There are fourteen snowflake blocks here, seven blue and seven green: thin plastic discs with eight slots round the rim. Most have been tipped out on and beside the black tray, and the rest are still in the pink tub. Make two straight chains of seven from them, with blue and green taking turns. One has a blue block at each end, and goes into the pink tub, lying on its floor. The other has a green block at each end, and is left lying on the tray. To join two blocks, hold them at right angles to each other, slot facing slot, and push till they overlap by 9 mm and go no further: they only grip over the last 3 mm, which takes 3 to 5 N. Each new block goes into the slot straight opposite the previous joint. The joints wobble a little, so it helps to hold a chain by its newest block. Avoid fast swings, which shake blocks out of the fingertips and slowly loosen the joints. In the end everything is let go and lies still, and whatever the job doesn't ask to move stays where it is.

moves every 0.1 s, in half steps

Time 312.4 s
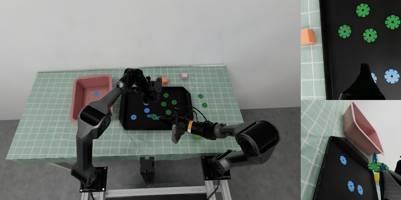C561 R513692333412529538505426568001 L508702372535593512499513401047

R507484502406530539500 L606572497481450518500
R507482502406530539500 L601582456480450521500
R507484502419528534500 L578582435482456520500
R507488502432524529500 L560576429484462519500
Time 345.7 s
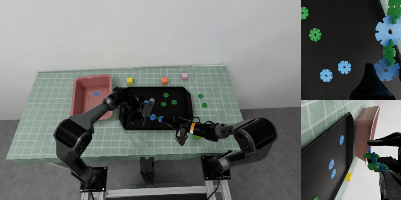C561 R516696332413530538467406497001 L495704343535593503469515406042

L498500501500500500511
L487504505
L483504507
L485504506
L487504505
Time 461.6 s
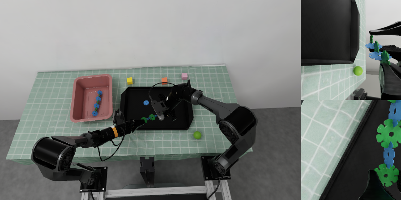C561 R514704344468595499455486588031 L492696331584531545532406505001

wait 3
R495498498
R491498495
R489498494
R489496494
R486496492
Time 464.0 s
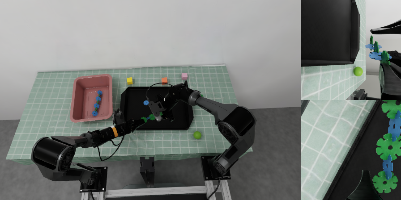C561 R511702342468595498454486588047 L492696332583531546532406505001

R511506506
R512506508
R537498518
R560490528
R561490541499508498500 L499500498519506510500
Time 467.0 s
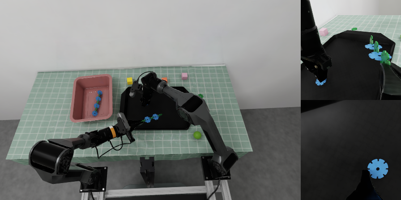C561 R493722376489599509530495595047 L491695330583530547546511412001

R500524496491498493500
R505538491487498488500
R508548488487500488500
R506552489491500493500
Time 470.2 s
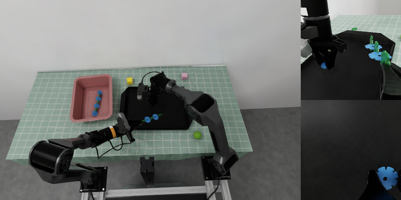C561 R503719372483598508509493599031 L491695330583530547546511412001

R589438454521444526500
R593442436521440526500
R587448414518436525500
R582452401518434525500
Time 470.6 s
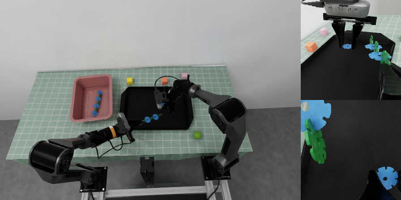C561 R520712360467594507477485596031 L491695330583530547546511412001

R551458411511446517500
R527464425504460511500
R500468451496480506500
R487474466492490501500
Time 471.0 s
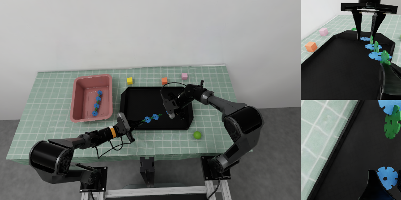C561 R525708349461592502458480589031 L491695330583530547546511412001

R486478480492496501500
R487480490
R493482494
R497484497
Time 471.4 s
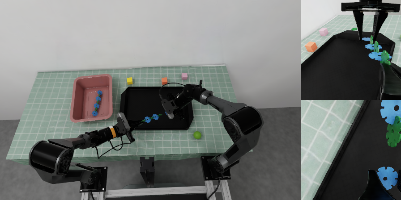C561 R524707348461592500458483589031 L491695330583530547546511412001

R497486497
R497486497
R497488497
R497490499
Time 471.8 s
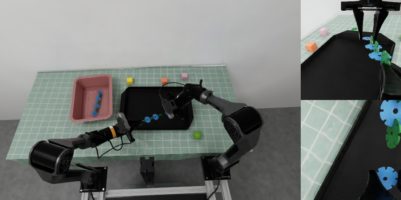C561 R524707347461592499457483589031 L491695330583530547546511412001

R498492501
R500496500
hold
hold
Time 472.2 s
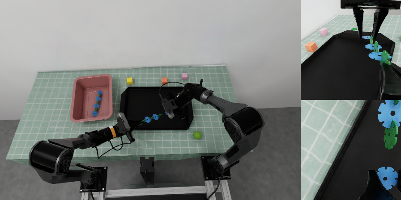C561 R523706347461592499457483589031 L491695330583530547546511412001

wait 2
R497500497501502502500
R491498495501504504500
R489498494500506506500
R488500492498508507500
R487500494500506504500
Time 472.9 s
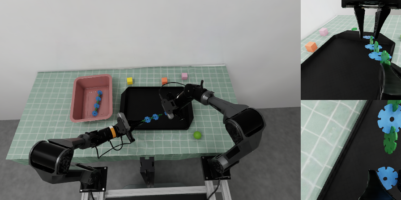C561 R522705346459591499459482589031 L491695330583530547546511412001

R487498494
R487498494498504501500
R490498497496502500500
R491500499
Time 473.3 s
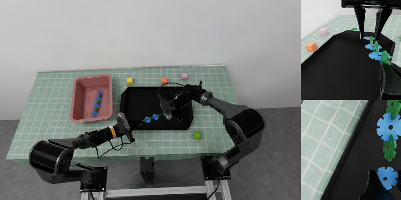C561 R520704345458591499460482590031 L491695330583530547546511412001

R492500501
R495504498
R497506499
R500506500
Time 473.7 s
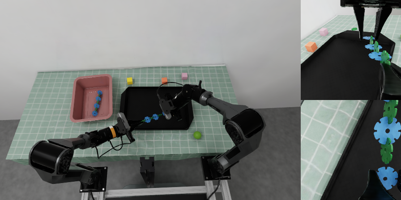C561 R520704345458591499460482590031 L491695330583530547546511412001

R500506500
R500506500
R500506500
R500504500
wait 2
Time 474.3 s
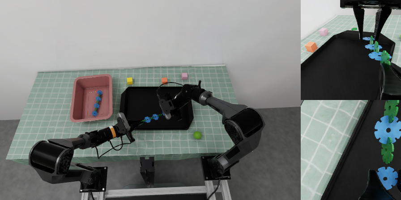C561 R520704345458591499460483590031 L491695330583530547546511412001

hold
R497500497
R494500496497500499500
R494500496
R495498498
R495498498
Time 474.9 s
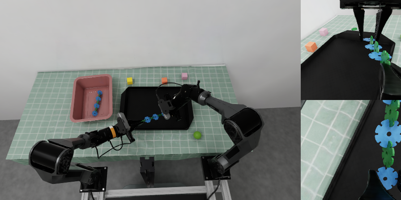C561 R519704344459591498460484590031 L491695330583530547546511412001

R495498498
R495498498
R495498498499500498500
R497500499
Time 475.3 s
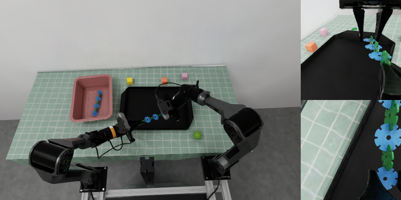C561 R518704344459591497460485590031 L491695330583530547546511412001

hold
hold
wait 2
R495498498
R492496497
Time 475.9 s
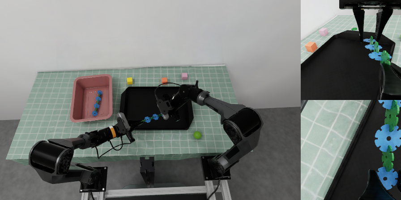C561 R517704344460592497460485590031 L491695330583530547546511412001

R490496495
R489496494
R487494494
R484494493
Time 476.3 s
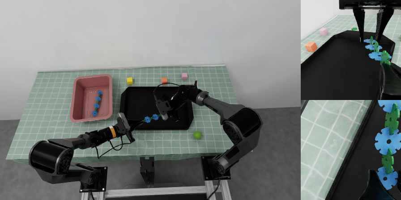C561 R517704343461592497460485590031 L491695330583530547546511412001

R487494494
R490494495
R490494495
R488494496
R490494495
R490494495
R490494497
R490494497
R490494497
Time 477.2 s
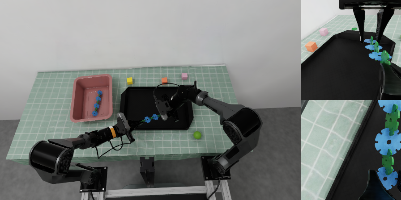C561 R516704343461592498460485590031 L491695330583530547546511412001

R495496498
R498498501
R498498501499498503517
R498498501499500503517
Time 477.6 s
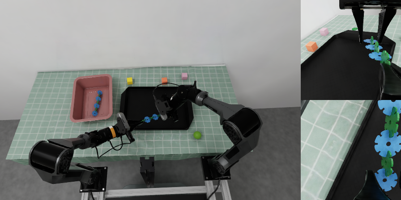C561 R515703343460592497460485590042 L491695330583530547546511412001

R500498500499500503510
R510504503
R512504504
R513504506
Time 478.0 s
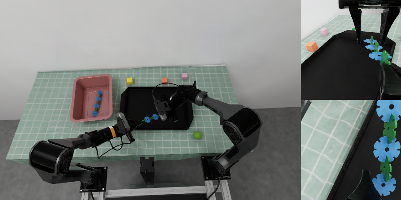C561 R514703343459591497459485590047 L491695330583530547546511412001

R536500514
R561496525
R575502533500502496500 L499500498484494491500
R576506535499502492500 L499500498465488482500
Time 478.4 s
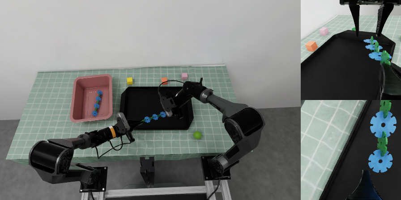C561 R523703347459591497461485591047 L491695330583530547547507412001

R594518553500508483500 L497500499439480466500
R616526572501510474500 L495500498423474457500
R629534589501514470500 L495500498413470453500
R635536593500514468500 L494500496407468450500
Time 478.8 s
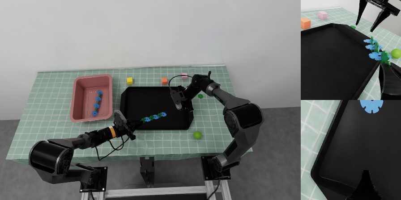C561 R540706359471596499465490593047 L491694330584530546555462426001

R635538593498516467500 L492502497407468450500
R636538590498516467500 L491500495407468450500
R636542590498516467500 L491500495410468451500
R636544589498516467500 L491500495410468451500
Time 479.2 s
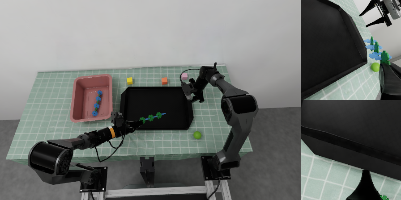C561 R561713375487599501471496596047 L490694330584530546548418467001

R621548579497514471500 L491502495421472458500
R609550571499514475500 L491502495432476464500
R578546547498508484500 L493502494460486479500
R554542528498504490500 L494502496479492491500
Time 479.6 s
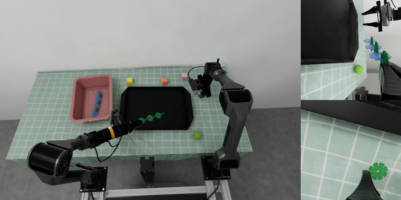C561 R576721385499600500477500597047 L489695330584530545533406502001

R531526514 L494502496493498498500
R517514511 L494502496
R513504510 L497502497
R512502508 L497500497
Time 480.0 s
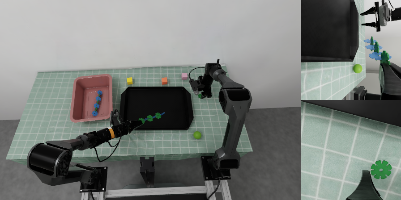C561 R577723386499600498478502597047 L489695330584531545533406504001

R512502508
R512502508
R509502505
R506500504
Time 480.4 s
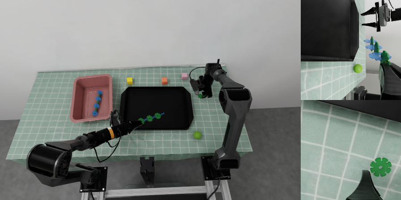C561 R578723386500600499478501597047 L489695329584531545533406504001

hold
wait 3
R500508500
R500514500
R499524498
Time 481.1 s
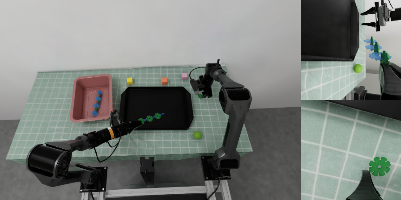C561 R579724387501600500478500597047 L489695329584531545533406504001

R499530496
R500540494
R499548492
R499542492
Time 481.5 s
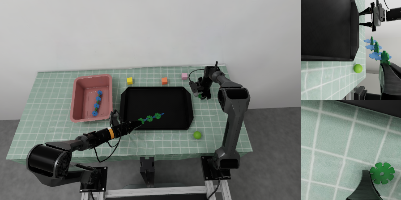C561 R578730388501600500477500597047 L489695329584531545533406504001

R499530492
R499522492
R499526492
R498526490
R498524490
R498524490498500501477
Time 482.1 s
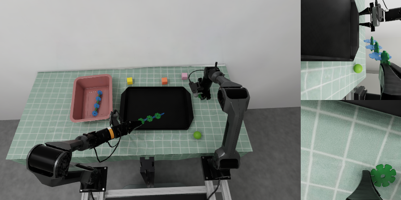C561 R579731388501600500477500597042 L489695329584531545533406504001

R500524489498500501477
R499524492498500501488
R499524492498502501494
R499524492498502501494
R499524492498502501494
R499524492498502501504
R499524492
R499524492
R499524492
R499524492
R499524492
R499524492
R499524492
R499502492
R499482492
R481456479500498504500
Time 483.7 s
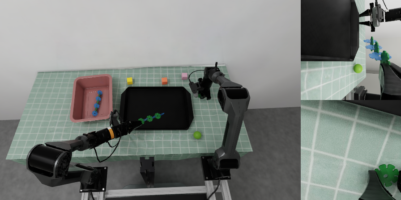C561 R579730387501600501477499597032 L489695329584531545533406504001

R462432468502496510500
R429416444504490516500
R400414425504486522500
R380426412503484525500
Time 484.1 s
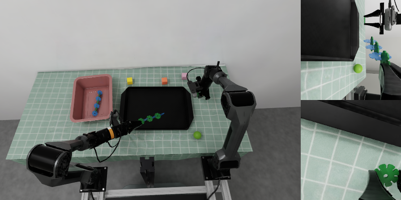C561 R569717380493600505472493596032 L489695329584531545533406504001

R373438406503484525490
R370454403504484526504
R368462404506484526500
R367474406508484527500
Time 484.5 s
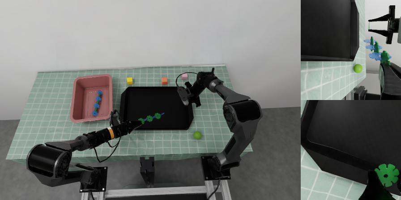C561 R549709365480598506464487592032 L489695329584531545533406504001

R367484408508486527500
R385492420506488521500
R401496434505492517500
R430494454499496509500
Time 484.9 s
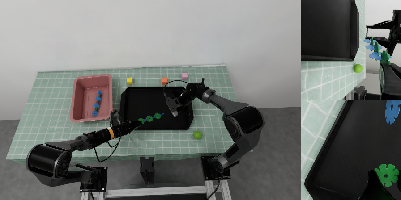C561 R531709353470595507457480588032 L489695329584531545533406504001

R455492468495500504500
R476492482494502502500
R487492490
R493494492
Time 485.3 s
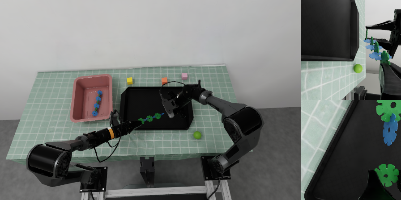C561 R527708351469595507457479588032 L489695329584531545533406504001

R494496490
R496496489
R496496491
R497496493
